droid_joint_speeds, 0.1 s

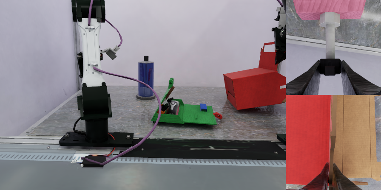R joints 4 52 49 -34 11 9, 279 -314 216, 80 -13 -58, -17 -98 -2, 2. L joints 18 112 103 -79 3 97, 356 444 145, 4 -5 -100, -98 -18 -3, 22. Camera -551 157 300, 96 4 -26, 4 -100 0

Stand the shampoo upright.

[0.35, 0.15, -0.11, 0.14, 0.64, -0.12, 1.00, -0.27, -0.29, -0.38, 0.16, -0.42, 0.13, 1.00]
